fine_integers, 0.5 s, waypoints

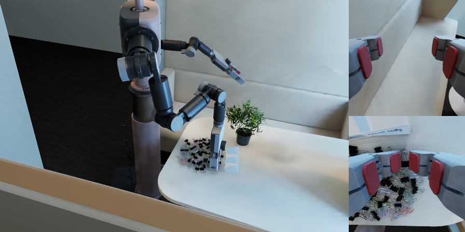R 344 -350 14, -1 -1 -100, -36 -93 1, 17. L 626 415 101, 76 1 -65, 0 -100 -2, 105. Base. Camera 62 -1722 1276, 5 82 -56, 100 -6 0
34384,-34978,1381,30805,-5665,-53,1697,62575,41502,10126,-28335,159,-13154,10526,0,0,0

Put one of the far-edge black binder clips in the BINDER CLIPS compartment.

34406,-35009,5890,30803,-5599,-16,1644,62579,41496,10127,-28335,159,-13154,10502,0,0,-1
